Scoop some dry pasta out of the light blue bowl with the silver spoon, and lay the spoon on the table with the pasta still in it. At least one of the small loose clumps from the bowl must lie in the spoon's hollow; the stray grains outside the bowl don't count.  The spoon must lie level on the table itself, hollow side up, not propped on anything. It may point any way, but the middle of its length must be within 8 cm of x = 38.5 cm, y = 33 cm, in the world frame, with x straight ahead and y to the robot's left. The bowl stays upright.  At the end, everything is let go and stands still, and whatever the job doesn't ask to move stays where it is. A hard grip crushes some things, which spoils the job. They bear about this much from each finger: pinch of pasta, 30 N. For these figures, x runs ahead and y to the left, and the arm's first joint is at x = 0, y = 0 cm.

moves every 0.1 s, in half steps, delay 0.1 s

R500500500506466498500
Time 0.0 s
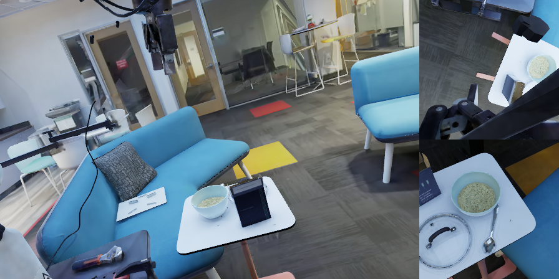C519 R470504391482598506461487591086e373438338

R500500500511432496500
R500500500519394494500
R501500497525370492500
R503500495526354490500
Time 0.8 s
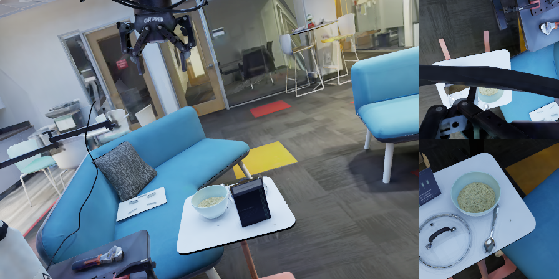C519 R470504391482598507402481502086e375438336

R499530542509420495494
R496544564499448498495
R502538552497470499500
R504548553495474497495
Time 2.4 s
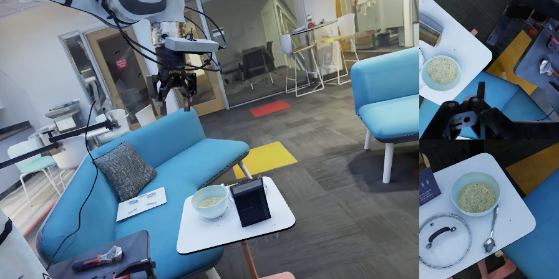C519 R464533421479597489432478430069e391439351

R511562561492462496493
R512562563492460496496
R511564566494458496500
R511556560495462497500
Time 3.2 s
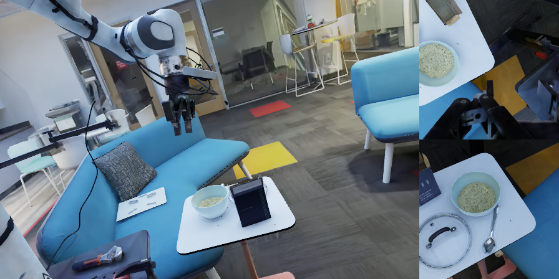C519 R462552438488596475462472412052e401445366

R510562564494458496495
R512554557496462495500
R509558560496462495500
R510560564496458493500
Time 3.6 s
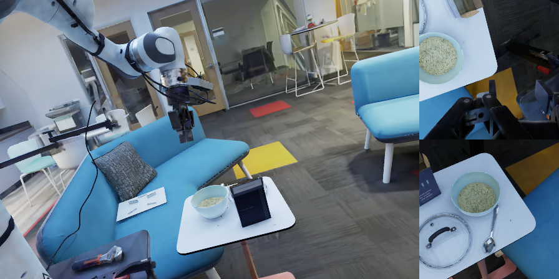C519 R461562446495595469480469407047e405450375

R510552558496464495500
R509558560496462495500
R508562565496460493500
R510554558496464495500
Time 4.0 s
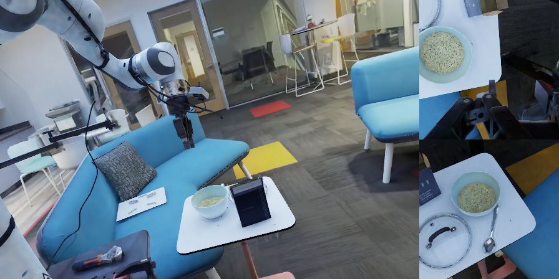C519 R460570453503594466495466406047e407454381

R508560563496462495500
R509562567498458492500
R509556560498464494500
R506560563498462494500
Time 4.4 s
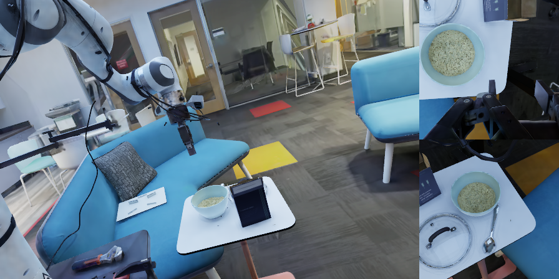C519 R460579460512593465511464408047e409459387

R506564565498460492500
R508558563498462494500
R506564565498462492500
R505568568498460492500
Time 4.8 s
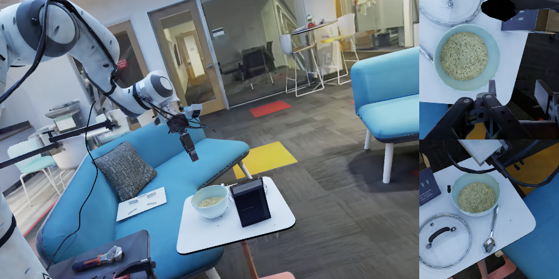C519 R459588468521592466527461412047e410465394

R506564565500464494500
R505570568500464494500
R506572570500462494500
R506572570499462492500
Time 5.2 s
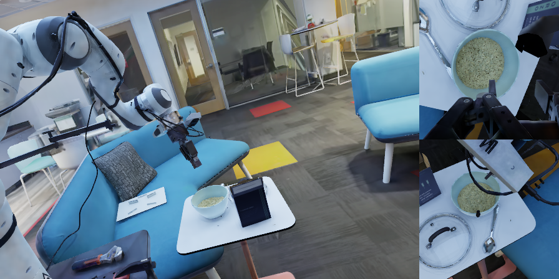C519 R458598476529590469540459418047e410473400

R506574572499462492500
R506576572499464492500
R507578573499464492500
R510558558500472494500
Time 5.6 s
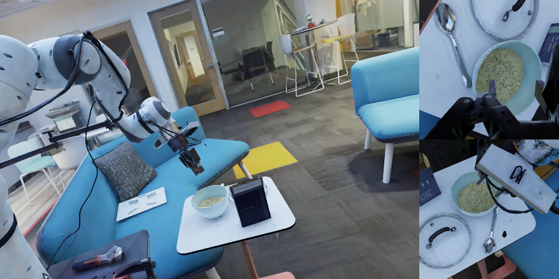C519 R456609484537589474553457427047e410481406

R511560560500474494500
R511562561502472493500
R511568566502472493500
R510558556502476493500
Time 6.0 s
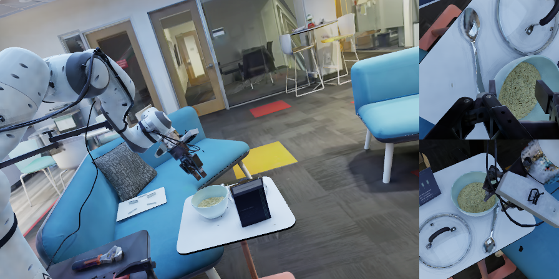C519 R456619491542588479561455434047e409490411

R510556549501480496500
R510548545503482495500
R511542541503484495500
R512536536503486495500
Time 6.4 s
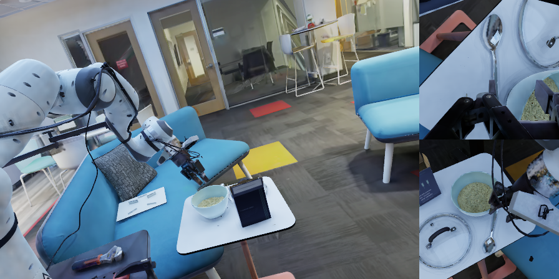C519 R455627496545587482565454440047e408498414

R510530532501488496500
R511524528501488497500
R510520526503490497500
R510518524503490497500
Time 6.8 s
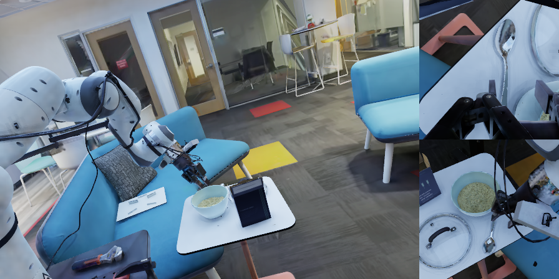C519 R455632499547587484567454442047e408503415

R509518522503490497500
R509518522501490496500
R509514520501492496500
R509508516501494497500
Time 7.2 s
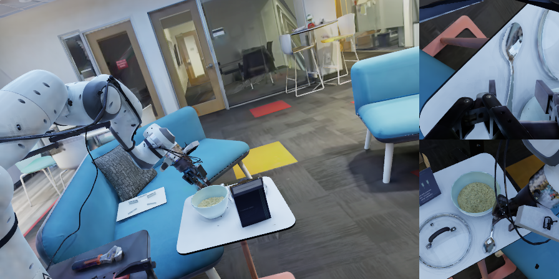C519 R455634500547587486568453444047e408506416

R509504514501494497500
R510500511501494497500
R510498511
R509498510
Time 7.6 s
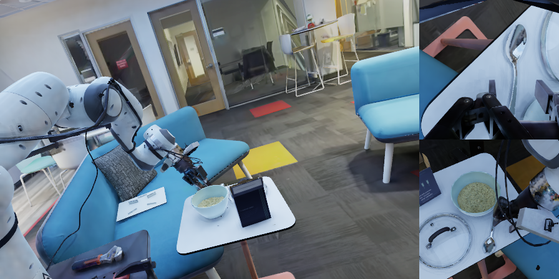C519 R455635501548587486569453445047e407507416

R509498510
R509500510
R509500508
R509500508
R509500508
R509500508
R507500508
R507500508
R504500507
R502500506
hold
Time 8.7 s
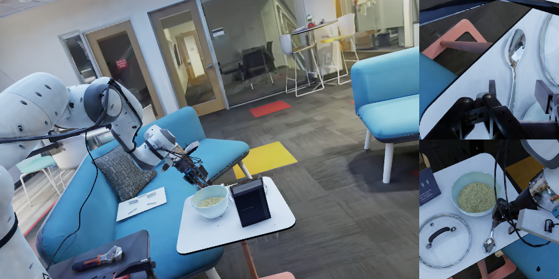C519 R456635502549586487569453446047e407508416

hold
hold
hold
hold
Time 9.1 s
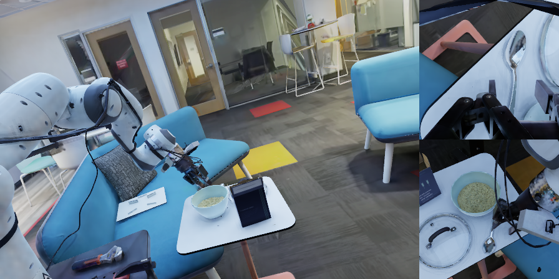C519 R456635502549586488569453446047e407508416

hold
R508508487500506500488
R515516476500510500488
R514516477500510500490
R512522479501508502494
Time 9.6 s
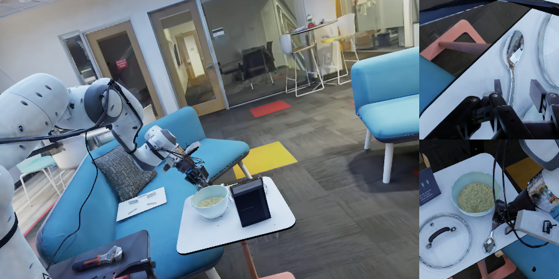C519 R458636501549586487569452446035e407508416

R507524483503508501494
R506524487503506503500
R505520490503506503500
R506518492503506503500
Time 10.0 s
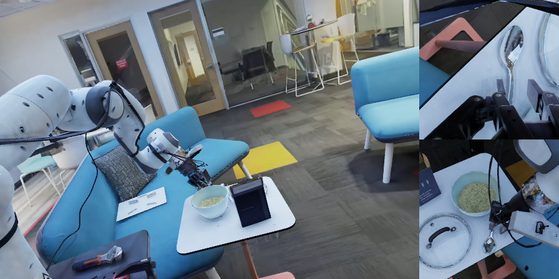C519 R459639499549586486568452445029e408510416

R506518492503506501500
R506518492503506501500
R506518492503506501494
R506518494503506501494
